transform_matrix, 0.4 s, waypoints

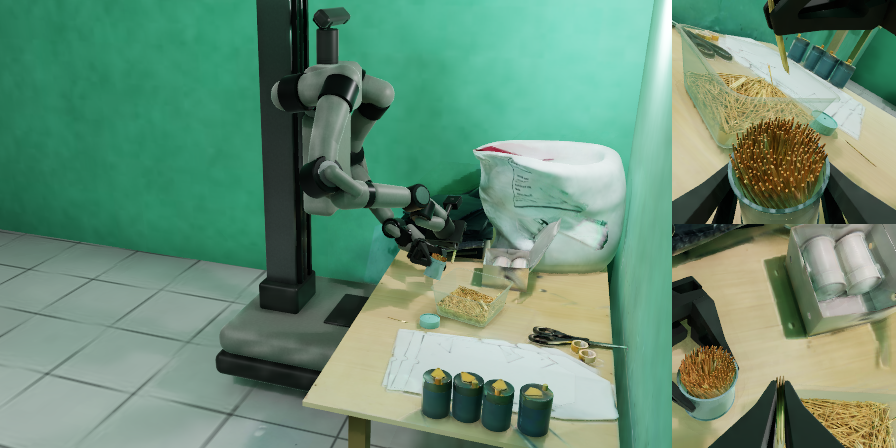R 405 7 145, 24 64 -73, 97 -21 13, 5. L 350 34 68, 56 -83 -5, -75 -53 40, 48. Base. Camera 687 -1746 848, -32 88 -34, 94 34 0
right matrix: 0.065 0.970 0.236 0.405 0.742 -0.205 0.638 0.007 0.667 0.134 -0.733 0.145; gripper: 0.005
left matrix: 0.354 -0.748 0.562 0.350 0.189 -0.531 -0.826 0.034 0.916 0.399 -0.047 0.068; gripper: 0.048
base: 0.000 0.000 0.000

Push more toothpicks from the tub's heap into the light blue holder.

right matrix: 0.205 0.878 0.432 0.360 0.448 -0.476 0.756 0.043 0.870 0.039 -0.491 0.170; gripper: 0.000
left matrix: 0.355 -0.747 0.562 0.350 0.189 -0.531 -0.826 0.034 0.916 0.399 -0.047 0.068; gripper: 0.041
